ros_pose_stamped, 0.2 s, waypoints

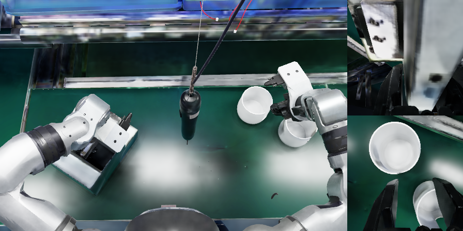R 335 -251 118, 38 16 -91, 38 -92 0, 39. L 291 200 128, 20 33 -92, -84 54 2, 28. Camera 15 1 868, 37 0 -93, -1 -100 0
right_pose: {position: {x: 0.3353, y: -0.2510, z: 0.1178}, orientation: {x: -0.959, y: -0.190, z: -0.208, w: 0.043}}
right_gripper: {position: 0.0392}
left_pose: {position: {x: 0.2914, y: 0.2000, z: 0.1277}, orientation: {x: -0.467, y: 0.862, z: 0.101, w: 0.169}}
left_gripper: {position: 0.0275}

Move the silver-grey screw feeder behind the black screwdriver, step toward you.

right_pose: {position: {x: 0.3353, y: -0.2510, z: 0.1177}, orientation: {x: -0.959, y: -0.190, z: -0.207, w: 0.044}}
right_gripper: {position: 0.0404}
left_pose: {position: {x: 0.2983, y: 0.1755, z: 0.1208}, orientation: {x: -0.375, y: 0.909, z: 0.076, w: 0.165}}
left_gripper: {position: 0.0000}
